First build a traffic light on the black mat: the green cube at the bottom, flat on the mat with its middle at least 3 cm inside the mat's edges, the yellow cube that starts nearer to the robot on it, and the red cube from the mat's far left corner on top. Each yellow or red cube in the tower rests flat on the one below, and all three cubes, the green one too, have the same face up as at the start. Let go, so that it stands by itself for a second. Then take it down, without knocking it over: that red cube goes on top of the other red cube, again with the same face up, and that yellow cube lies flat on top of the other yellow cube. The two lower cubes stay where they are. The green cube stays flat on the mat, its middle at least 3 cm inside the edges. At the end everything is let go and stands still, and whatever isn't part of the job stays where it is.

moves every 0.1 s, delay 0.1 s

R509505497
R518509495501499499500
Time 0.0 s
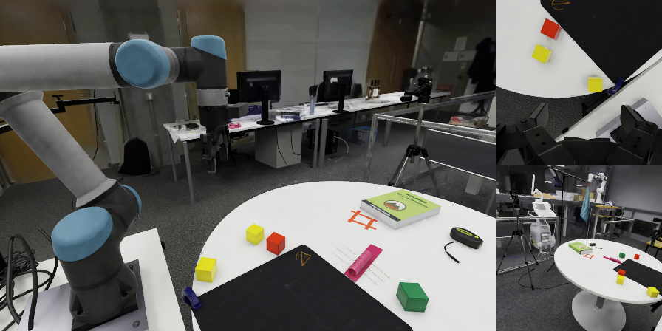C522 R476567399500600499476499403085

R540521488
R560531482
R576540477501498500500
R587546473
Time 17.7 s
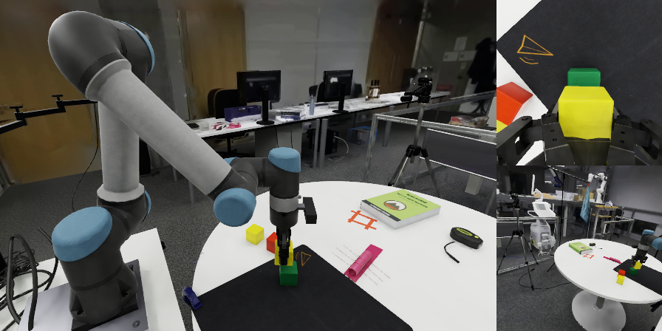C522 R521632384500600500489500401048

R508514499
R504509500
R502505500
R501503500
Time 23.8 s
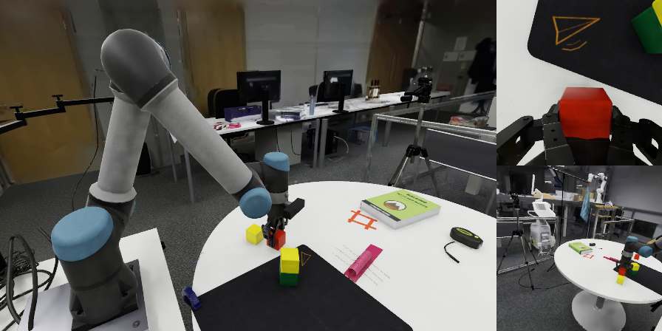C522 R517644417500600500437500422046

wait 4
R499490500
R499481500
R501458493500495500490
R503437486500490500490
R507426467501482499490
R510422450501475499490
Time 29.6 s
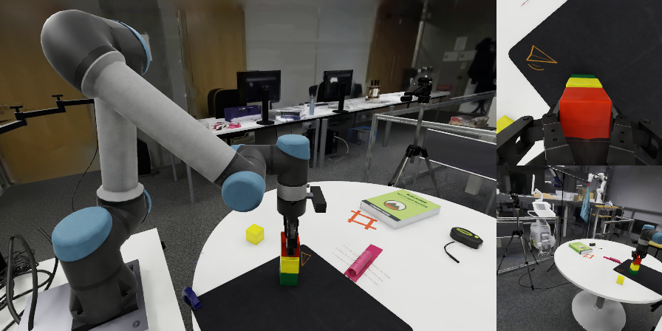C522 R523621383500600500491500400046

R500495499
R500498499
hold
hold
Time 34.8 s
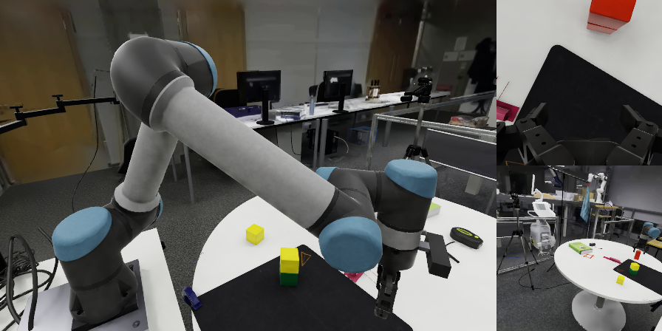C522 R564624344500600500453500412085

R418495580500475500500
R417495579500475500500
R418497578500477500500
R419498577500479500500
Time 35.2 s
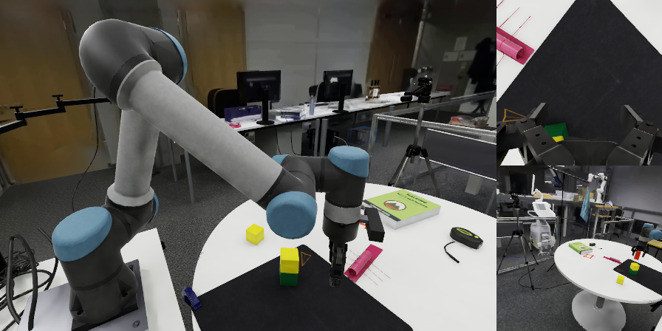C522 R544623363500600500472500404085

R432502564500483500500
R445505552500486499500
R463505535500491499500
R477504522500494499500
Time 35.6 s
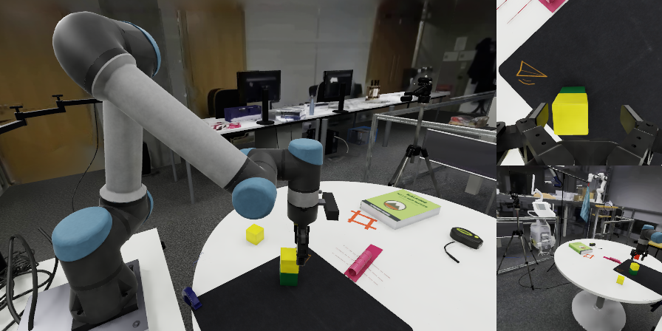C522 R528623379500600500486500401085

R487502512500497500500
R493501507
R496500504
R497500503
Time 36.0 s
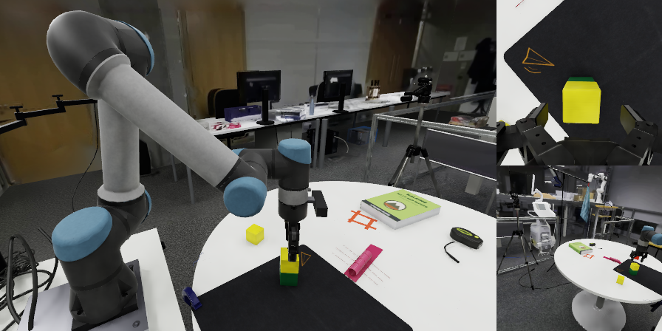C522 R524624383500600500489500401085

R497499503
R498499502
hold
hold
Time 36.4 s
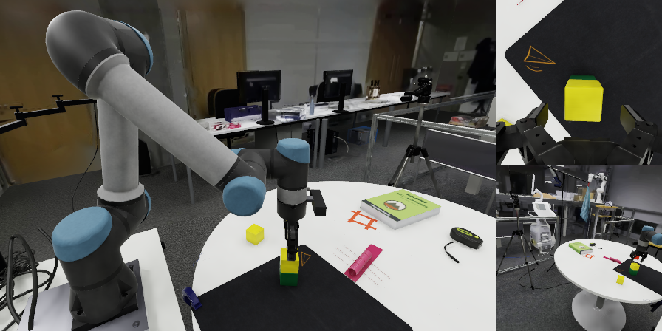C522 R523624383500600500490500401085

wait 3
R500515499
R500529500
R500538500
R500542500
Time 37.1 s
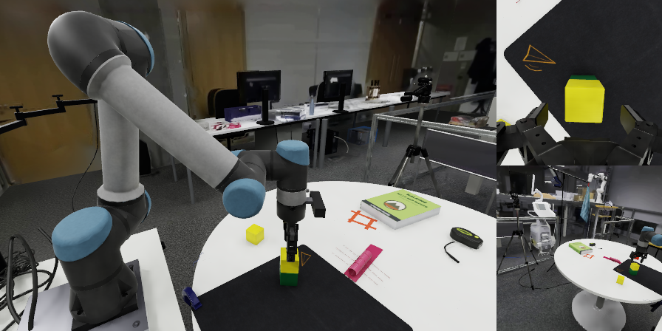C522 R523626383500600500490500400085

R500535500
R500528500
R500518500500501500460
R500509500500501500460
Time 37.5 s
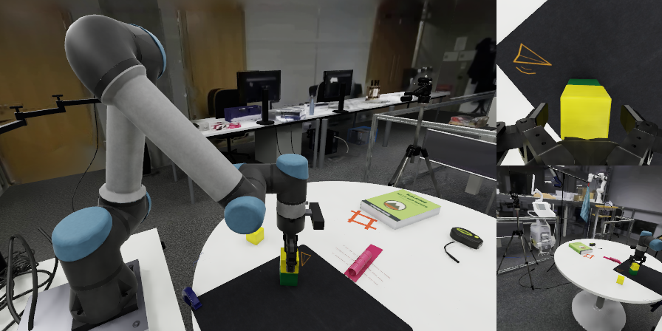C522 R523635383500600500490500400085

R500505500500501500460
R500502500
R500492500500501500460
R500482500500500500460
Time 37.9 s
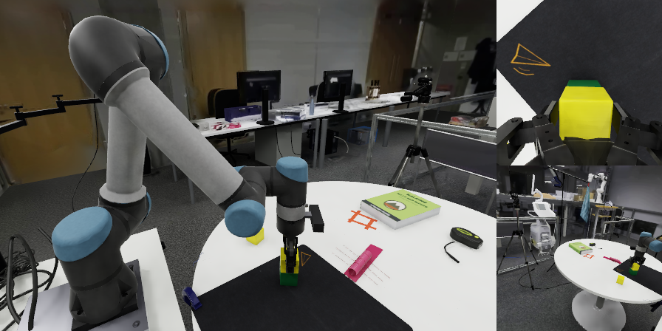C522 R523636383500600500490500401054

R500482500500500500460
R501485499500500500460
R501490499500500500460
R501495499
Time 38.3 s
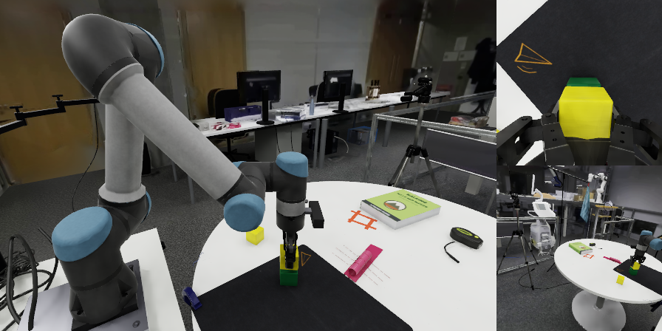C522 R523632383500600500489500401048

R501497499
R502498499
R502499500
R502499500
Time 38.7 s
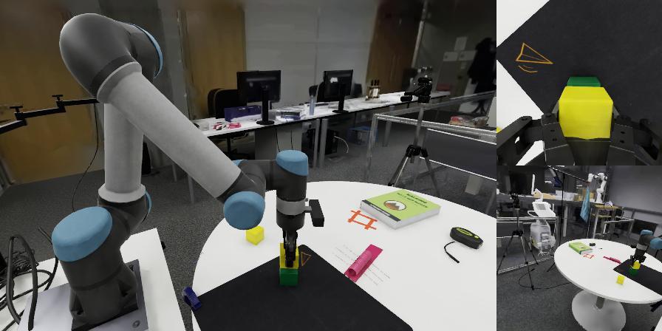C522 R523632383499600500490500401048

hold
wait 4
R496497505500502500490
R494493510500504500490
R483491532500511500490
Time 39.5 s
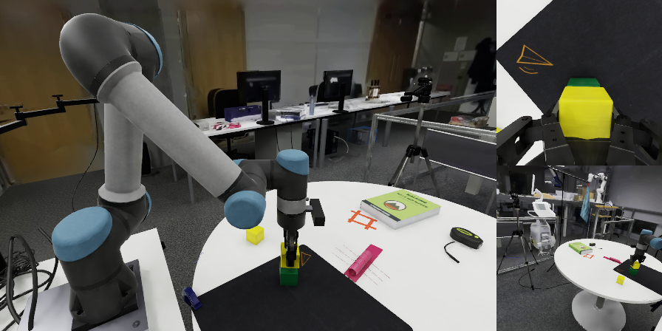C522 R523631384500600500489500401048

R472489553500517500490
R462488573500523500490
R455488586500528500490
R450491593500531500490
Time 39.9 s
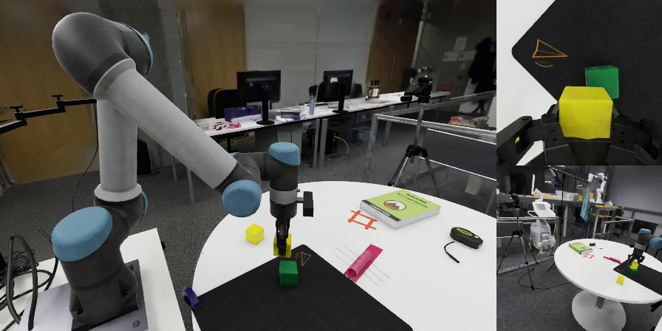C522 R518628394500600500477500403048

R448495597500533500490
R452505589500532500490
R456514580500531500490
R466522560500525500490
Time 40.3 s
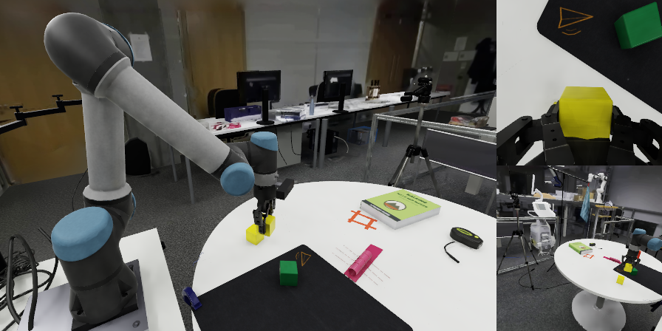C522 R507627417500600500452500412048

R475528543500520500490
R484527526500513500490
R490523515500508500490
R494516507500504501490
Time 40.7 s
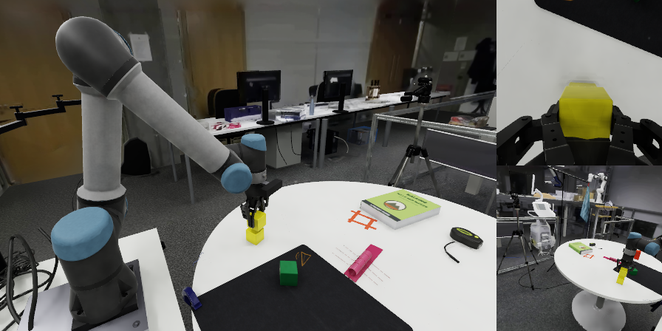C522 R501632428501600500437500423048

R496511504
R497507502
R497504501
R498503501
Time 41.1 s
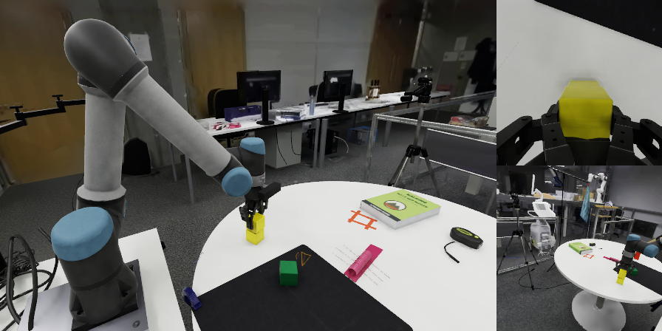C522 R500635430500600500434500424048

R498502501
R498502501
R498502501
hold
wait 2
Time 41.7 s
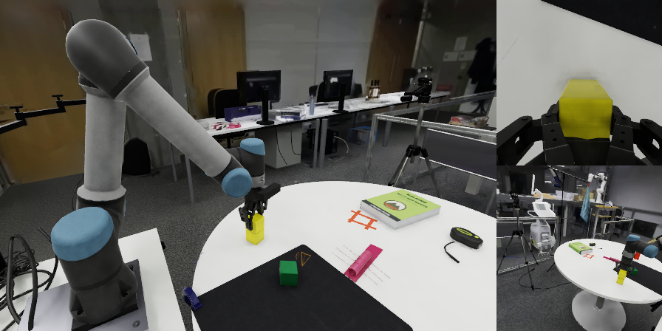C522 R499636430500600500435500424048

hold
hold
R501500500500500499537
R501501500500500499537
R501492500500500500537
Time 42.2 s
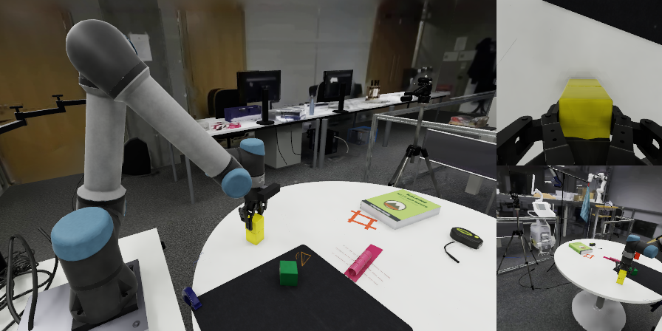C522 R499636430500600500435500424048

R501483499500500500537
R500466499500500500537
R501451499500500500522
R501448499500500500507
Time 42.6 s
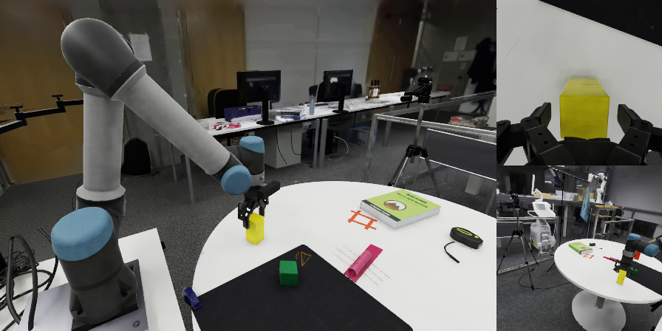C522 R499633430500600500435500424081

R501449500
R501462500
R501474500
R501485499
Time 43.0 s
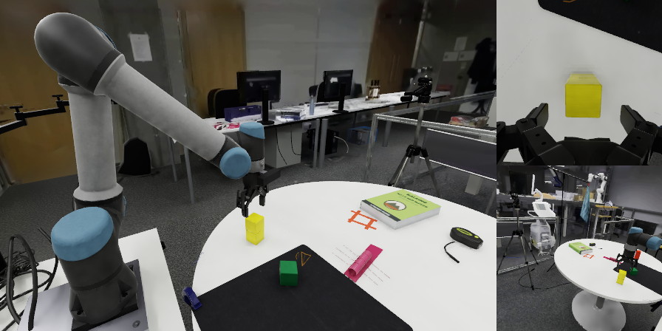C522 R499622430499600500435500424085

R501491499
R501495499
R501498500
hold
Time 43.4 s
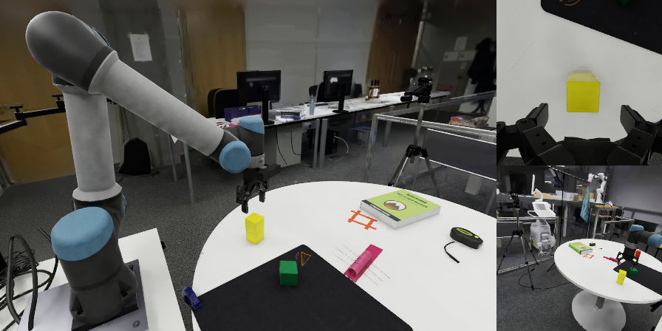C522 R499618430500600500435500424085

R501502500
R501503499
R501503499
R500503499
R500502500
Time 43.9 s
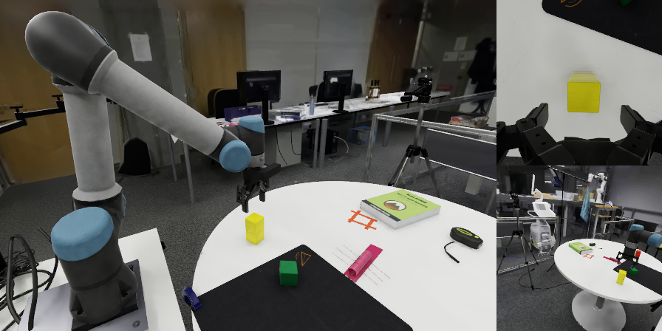C522 R500618430500600500435500424085

R499502500
hold
hold
hold
